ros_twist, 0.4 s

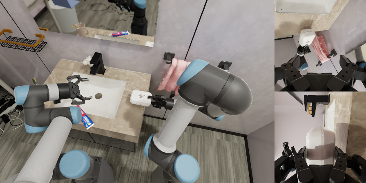R 416 -95 64, 18 98 0, 1 0 -100, 55. L 341 235 282, 49 -72 -50, 85 25 47, 85. Camera -104 -26 945, 55 1 -83, 4 -100 1

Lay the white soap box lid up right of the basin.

right_twist: {linear: {x: 0.000, y: 0.000, z: -0.044}, angular: {x: 0.00, y: 0.00, z: 0.00}}
right_gripper: {position: 0.015}
left_twist: {linear: {x: 0.000, y: 0.000, z: 0.000}, angular: {x: 0.00, y: 0.00, z: 0.00}}
left_gripper: {position: 0.085}
